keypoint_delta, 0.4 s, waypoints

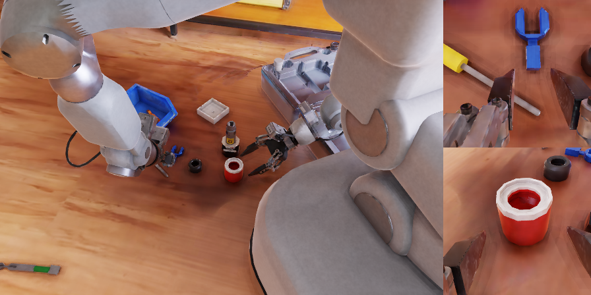R 73 828 660, -83 50 -23, -27 1 96, 74. L -156 827 676, 15 82 55, 96 0 -27, 32. Camera 867, 0 75 66, 100 0 0

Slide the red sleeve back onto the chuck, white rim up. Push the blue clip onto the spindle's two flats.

R476513493501500495499500503 L504510508504501498495501501
